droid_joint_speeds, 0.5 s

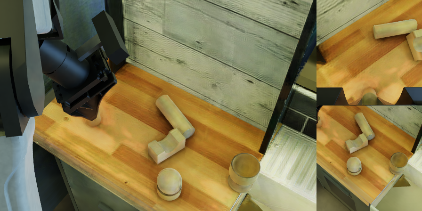R joints 42 120 79 -42 30 76, 328 231 34, 41 -29 -86, -58 -81 0, 25. Camera 16 -131 633, 51 34 -79, 56 -83 0

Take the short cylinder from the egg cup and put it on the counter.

[-0.01, 0.00, 0.00, 0.00, -0.01, 0.00, 0.24]
